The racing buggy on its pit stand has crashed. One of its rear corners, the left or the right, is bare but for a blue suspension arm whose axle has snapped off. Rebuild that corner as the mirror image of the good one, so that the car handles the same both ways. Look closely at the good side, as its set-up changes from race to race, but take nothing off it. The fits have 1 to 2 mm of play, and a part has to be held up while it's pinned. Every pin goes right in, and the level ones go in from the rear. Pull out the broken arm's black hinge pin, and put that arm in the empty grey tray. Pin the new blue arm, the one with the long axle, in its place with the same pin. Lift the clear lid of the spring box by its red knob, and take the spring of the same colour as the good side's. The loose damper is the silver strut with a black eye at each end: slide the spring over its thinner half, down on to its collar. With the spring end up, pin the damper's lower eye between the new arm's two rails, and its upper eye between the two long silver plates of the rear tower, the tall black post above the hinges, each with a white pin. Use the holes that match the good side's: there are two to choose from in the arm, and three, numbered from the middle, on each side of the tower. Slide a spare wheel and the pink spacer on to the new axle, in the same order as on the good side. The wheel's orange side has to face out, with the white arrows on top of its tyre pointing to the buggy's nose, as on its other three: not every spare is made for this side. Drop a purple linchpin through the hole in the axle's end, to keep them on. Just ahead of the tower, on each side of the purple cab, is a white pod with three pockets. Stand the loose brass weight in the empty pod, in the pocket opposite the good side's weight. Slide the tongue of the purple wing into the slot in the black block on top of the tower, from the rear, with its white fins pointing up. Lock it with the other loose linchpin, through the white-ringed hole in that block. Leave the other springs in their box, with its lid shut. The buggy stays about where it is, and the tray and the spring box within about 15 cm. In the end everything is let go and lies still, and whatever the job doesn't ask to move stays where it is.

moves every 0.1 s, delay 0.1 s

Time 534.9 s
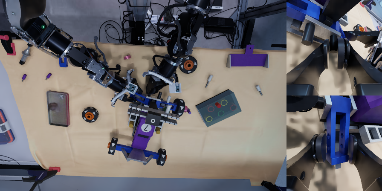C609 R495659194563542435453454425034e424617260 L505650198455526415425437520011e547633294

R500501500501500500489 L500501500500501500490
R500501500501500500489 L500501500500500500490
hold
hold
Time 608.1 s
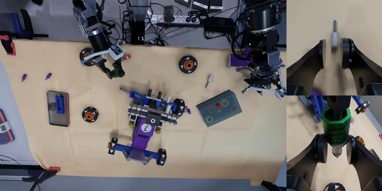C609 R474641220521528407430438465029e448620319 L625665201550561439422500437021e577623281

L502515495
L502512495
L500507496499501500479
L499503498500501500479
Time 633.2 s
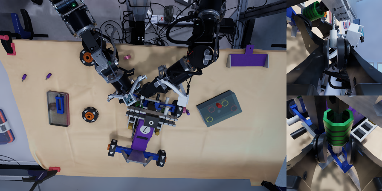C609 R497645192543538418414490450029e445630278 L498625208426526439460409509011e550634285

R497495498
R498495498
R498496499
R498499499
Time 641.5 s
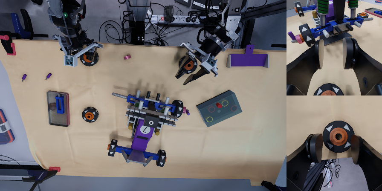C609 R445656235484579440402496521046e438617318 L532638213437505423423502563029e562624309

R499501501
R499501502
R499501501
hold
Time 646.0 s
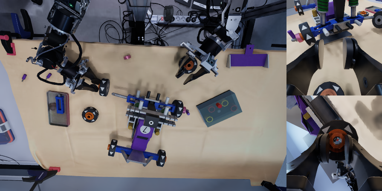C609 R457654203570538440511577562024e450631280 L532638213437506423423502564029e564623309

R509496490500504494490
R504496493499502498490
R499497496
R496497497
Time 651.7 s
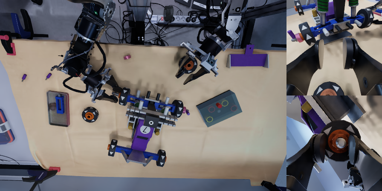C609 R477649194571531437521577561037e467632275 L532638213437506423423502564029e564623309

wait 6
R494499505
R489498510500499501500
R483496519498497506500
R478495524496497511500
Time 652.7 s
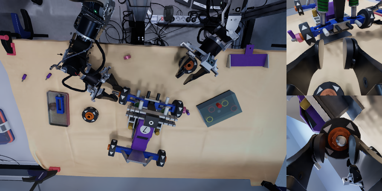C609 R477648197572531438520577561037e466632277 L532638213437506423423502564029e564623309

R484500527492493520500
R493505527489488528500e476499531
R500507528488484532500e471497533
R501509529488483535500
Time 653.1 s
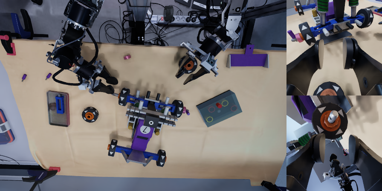C609 R474648205570541441496584554037e461632285 L532638213437506423423502564029e564623309

R502511530489482536508
R505510529490481535508
R506510528490481535509e469490524
R506510526489480534505e469489521
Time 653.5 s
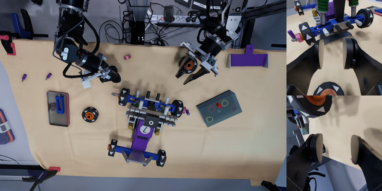C609 R478653218555566449440574530046e453630296 L532638213437506423423502564029e564623309

R506511528490479534500
R507510526490479534500
R510509525489479532500
R510508524489480531500
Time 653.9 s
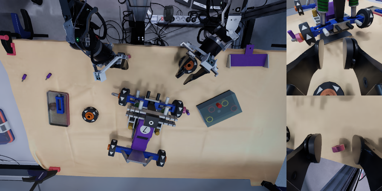C609 R480659228532581451407537501049e446627303 L532638213437506423423502564029e564623309

R509507522492483526500
R509506519493486521500
R506504513495490514500
R505503510498494508500
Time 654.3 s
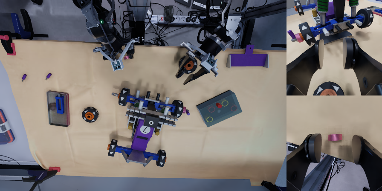C609 R482662234515583446402504480049e445626306 L532638213437506423423502564029e564623309

R501501504499497504500
R500501503
R498501501
R498501501
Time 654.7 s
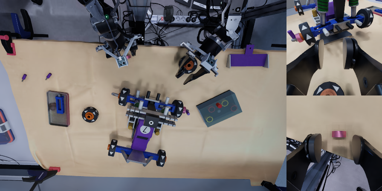C609 R484662236512583445403498475049e445625307 L532638213437506423423502564029e564623309

R498501501
R498501501
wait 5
R499507497499500500491
R498514495499500500491
R498519495501500501494
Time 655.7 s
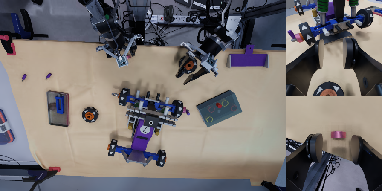C609 R484664236512582445404497474044e445625307 L532638213437506423423502564029e564623309

R498519494
R499515493
R500512493
R501506495500501499460
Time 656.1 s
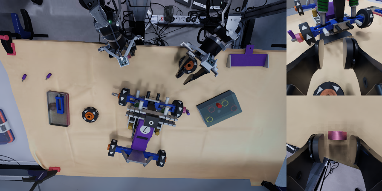C609 R483671235512583446404496473040e445626306 L532638213437506423423502564029e564623309

R501502496499501499460
R501500497500501499474
R500500498500501499473
R500500498500501499474
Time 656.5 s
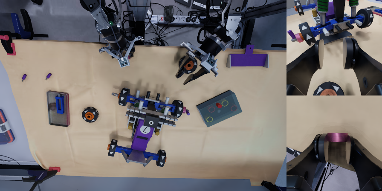C609 R483672235512583445404496473027e445626306 L532638213437506423423502564029e564623309

hold
hold
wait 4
R500493501
R499486501
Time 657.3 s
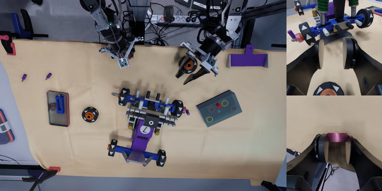C609 R483672234512583445403497474027e445626306 L532638213437506423423502564029e564623309

R495483492496493502490
R491484484493487505490
R481486474488480509490
R476486468484474510490
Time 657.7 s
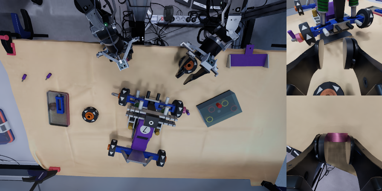C609 R482667231516581443408492462027e440625302 L532638213437506423423502564029e564623309

R469487463481471513490
R464487462479471515490
R465487461478471516490
R466488461478471516490
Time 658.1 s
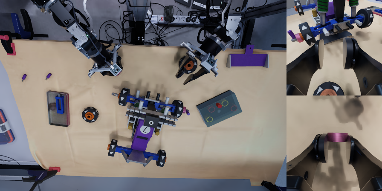C609 R471663218531567433433466434027e423619292 L532638213437506423423502564029e564623309

R473489464481474514490
R479491468484477513490
R489493474488482509490
R494495479491487507490
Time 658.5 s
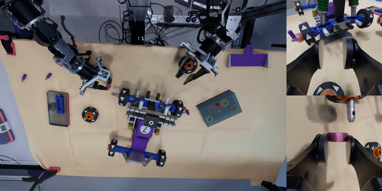C609 R462659204544557431465440428027e413612282 L532638213437506423423502564029e564623309

R504495487494492504490
R510496493497496502490
R509498498
R506500501
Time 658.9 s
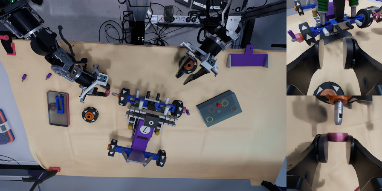C609 R462658198548554431474434430027e412611277 L532638213437506423423502564029e564623309

R503500501
R502500502
R502500502
R502501502
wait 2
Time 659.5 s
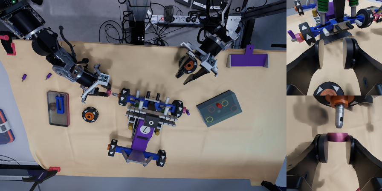C609 R462658198548554431475434430027e413611277 L532638213437506423423502564029e564623309

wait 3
R499500497
R498500495499501499490
R503499495
R507499497
R509497497
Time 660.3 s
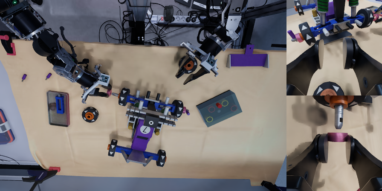C609 R463658198548554431474433430027e413612277 L532638213437506423423502564029e564623309

R510495498
R507496498
R503498498
hold
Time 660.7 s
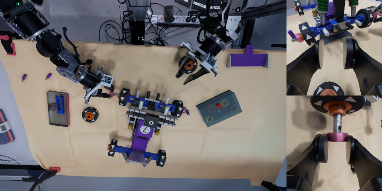C609 R465657197548554431474433430027e414613276 L532638213437506423423502564029e564623309

hold
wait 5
R503500500
R505499500500499500490
R507499499
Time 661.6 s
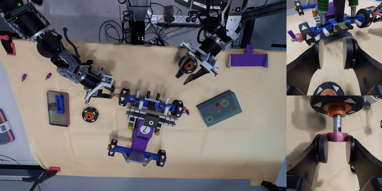C609 R466657197548553431474433430027e415613275 L532638213437506423423502564029e564623309

R508499498
R509499498
R510499499
R508499499
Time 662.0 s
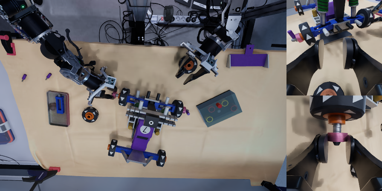C609 R469657196549554431474433430027e416614274 L532638213437506423423502564029e564623309

R507499499
R505500499
R505500500
R503500500
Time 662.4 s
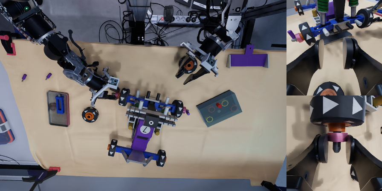C609 R471656195549553431474433430027e417615273 L532638213437506423423502564029e564623309

hold
hold
hold
hold
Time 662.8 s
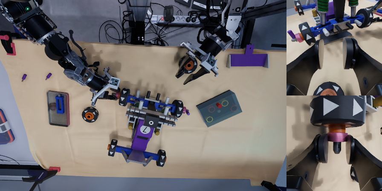C609 R471656195549553431474433430027e418616273 L532638213437506423423502564029e564623309

R501500501500500501515
R501500501500500501515
R501500500500500500513
hold
hold
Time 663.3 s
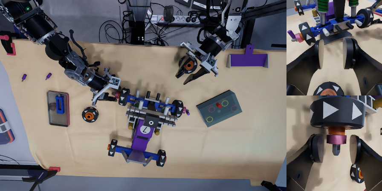C609 R472656195549553431475433430041e418616273 L532638213437506423423502564029e564623309

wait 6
R496497506
R493493512501499500500
R484490517501499502500
R475490518501499504500
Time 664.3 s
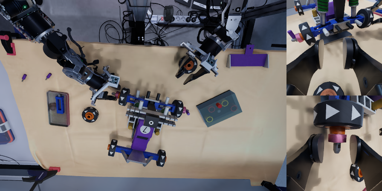C609 R471654198549554432476433430041e415614275 L532638213437506423423502564029e564623309

R462496514501496511500
R453503509502493517500
R440505506502492523495
R432506505502491526495
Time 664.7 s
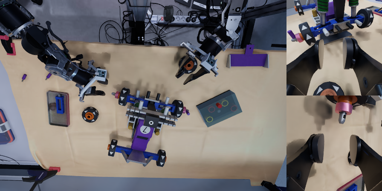C609 R457654204545563437492432427040e407604278 L532638213437506423423502564029e564623309

R428506505502490528492
R428507506502490528494
R428506507503490527495
R428507508503490527500
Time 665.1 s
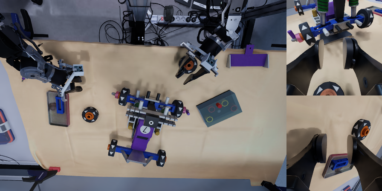C609 R430656206527578444527438426032e399591278 L532638213437506423423502564029e564623309

R428506507503490527500
R430505507503490527500
R431504506502490526500
R433504506502490526500
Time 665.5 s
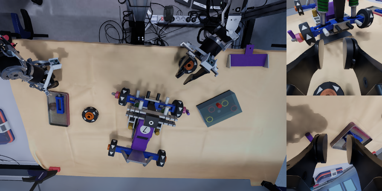C609 R402659209504587450559458431030e396583277 L532638213437506423423502564029e564623309

R434506507503490525500
R438506506503490524500
R447505505502493521500
R457504504501494517500
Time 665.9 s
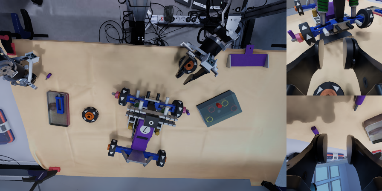C609 R379659211482586452577482439030e396581277 L532638213437506423423502564029e564623309

R473504502501496510500
R482503502501498506500
R493502500
R498501501e500497496
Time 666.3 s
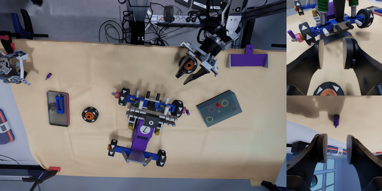C609 R366660213470583452583498444030e396583275 L532638213437506423423502564029e564623309

Re499496496
hold
R499497498
hold
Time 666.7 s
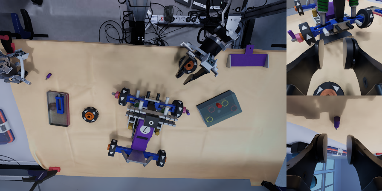C609 R366661213470583453583498445030e396582275 L532638213437506423423502564029e564623309

hold
hold
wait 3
R498507498500501500490
R496514496501502500490
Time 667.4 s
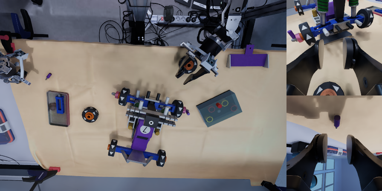C609 R365661212470583452583498444028e396583274 L532638213437506423423502564029e564623309

R497519494501503500494
R500521492
R500519494
R501517496
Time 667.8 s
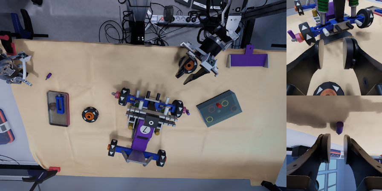C609 R363666211468583453581498442020e398588271 L532638213437506423423502564029e564623309

R501510498500501500480e504504490
R502505499500500500480e501499493
R501501499501499500491
R502501500501500499491
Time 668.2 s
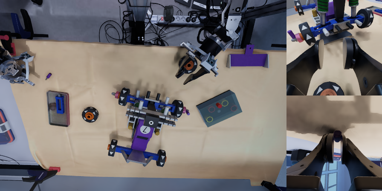C609 R363669210468583453581498441010e400590268 L532638213437506423423502564029e564623309

R501501500500500500491
hold
hold
hold
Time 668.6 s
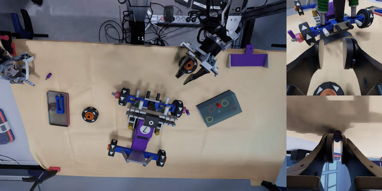C609 R363669210468583453581498441010e400590268 L532638213437506423423502564029e564623309

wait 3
R501493500
R501485500500501499491
R511482500498505493491
R519483499495508488491
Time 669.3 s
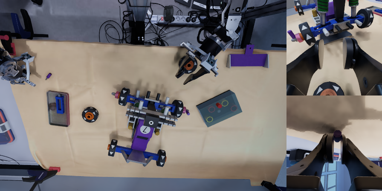C609 R365668210469583454581497442010e399589269 L532638213437506423423502564029e564623309

R541483494492512479491
R553484496493516473491
R562482494493518468491
R563481494495519467491
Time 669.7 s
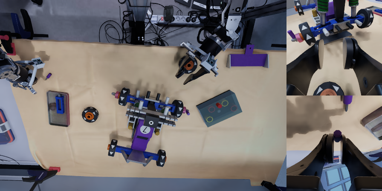C609 R383662208488586450560466428010e396583273 L532638213437506423423502564029e564623309

R565481494498518465491
R565482494500517464491
R565482493502516464491
R567483493504515464491
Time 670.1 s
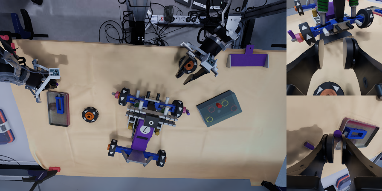C609 R409657206517583447515445418010e396583275 L532638213437506423423502564029e564623309

R569483493506514463491
R569483493508512462491
R569482492510511462491
R570482492512510462491
